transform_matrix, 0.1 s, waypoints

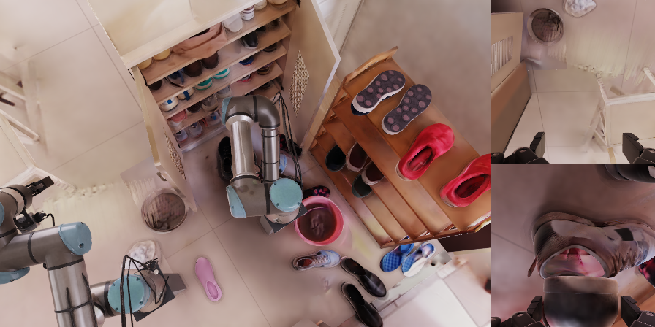R 196 -428 131, -28 -50 -82, 65 -73 23, 87. L 379 356 986, 47 -1 -88, 2 100 0, 87. Camera -148 -45 1979, 25 -16 -95, -53 -85 0
right matrix: 0.708 0.649 -0.279 0.196 0.467 -0.727 -0.504 -0.428 -0.530 0.227 -0.817 0.131; gripper: 0.087
left matrix: -0.883 0.024 0.468 0.379 0.023 1.000 -0.008 0.356 -0.468 0.004 -0.884 0.986; gripper: 0.087

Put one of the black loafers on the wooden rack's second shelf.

right matrix: 0.708 0.649 -0.280 0.194 0.467 -0.727 -0.504 -0.432 -0.531 0.226 -0.817 0.125
